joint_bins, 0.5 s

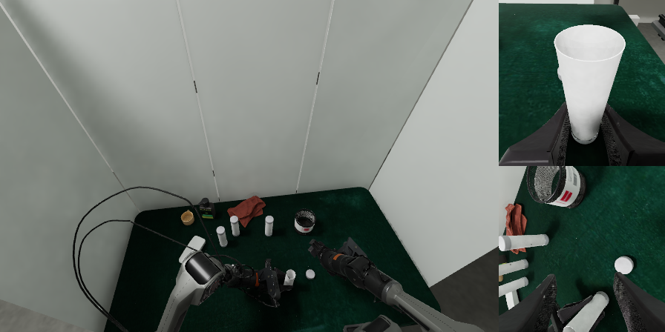R joints 23 63 -26 -5 22 73, 246 -214 155, 55 20 -81, -57 -61 -54, 60. L joints -47 129 -49 49 -55 -13, 200 -105 46, 3 -90 -43, -100 -4 1, 31. Camera -80 37 975, 70 -4 -71, -8 -100 -3

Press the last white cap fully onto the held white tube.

128 187 98 137 165 106 154 128 128 128 128 128 128 0
